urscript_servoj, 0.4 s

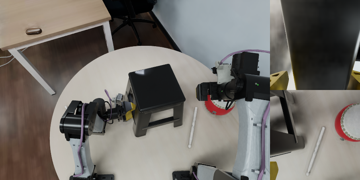R joints -13 78 96 -83 -5 -11, 277 -280 302, 44 -1 -90, -1 -100 0, 94. L joints -7 122 33 73 72 -77, 319 30 70, 17 -98 -9, 5 -8 100, 62. Camera -34 17 889, 50 0 -87, -4 -100 -2
servoj([-0.2241, 1.3636, 1.6833, -1.4446, -0.0893, -0.1954]) # right
rq_move(0) # right
servoj([-0.1269, 2.1252, 0.5694, 1.2814, 1.2537, -1.3465]) # left
rq_move(88) # left

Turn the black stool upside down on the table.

servoj([-0.1302, 2.1393, 0.5757, 1.3686, 1.2058, -1.3910]) # left
rq_move(87) # left
